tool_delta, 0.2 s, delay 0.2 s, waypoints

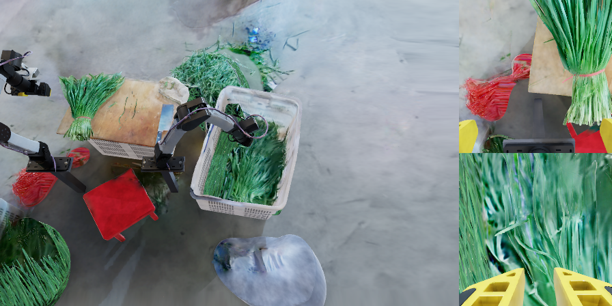R 93 1363 769, 29 93 23, 83 -13 -55, 21. L -884 1081 857, 0 97 24, 100 0 -1, 93. Camera 1333, 0 89 46, 100 0 0

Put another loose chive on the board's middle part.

R520590600500506498501 L500500500500500499501
